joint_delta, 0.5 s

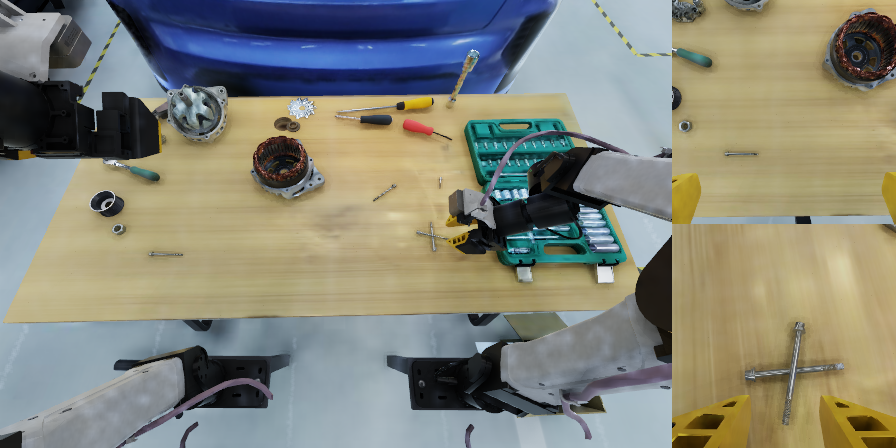R joints -23 104 59 -58 -38 -109, 272 -232 49, 7 64 -77, 99 -13 -2, 34. L joints 13 78 99 -85 6 11, 275 279 313, 45 1 -89, 2 -100 0, 94. Camera 59 5 557, 41 0 -91, 1 -100 0

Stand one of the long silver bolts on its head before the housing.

R502501496506480496499
